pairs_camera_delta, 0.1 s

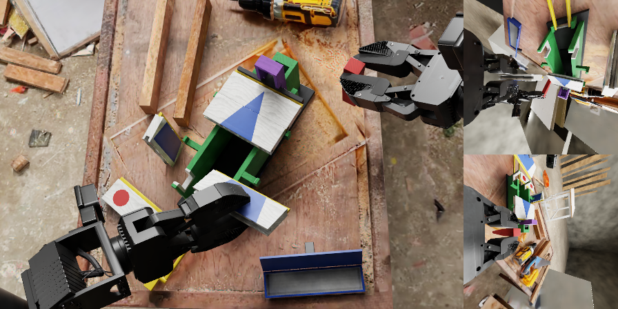R 177 -122 748, -67 -30 68, 55 -82 18, 22. L 12 72 703, 89 -32 31, -5 -76 -65, 15. Camera 849, -17 -33 -93

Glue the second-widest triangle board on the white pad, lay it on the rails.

R: position x=+0 y=+0 z=+0 rotation rx=+0.0 ry=+0.0 rz=+0.0 grip=-16 | L: position x=-16 y=-14 z=+8 rotation rx=+8.9 ry=+1.5 rz=-1.6 grip=-7
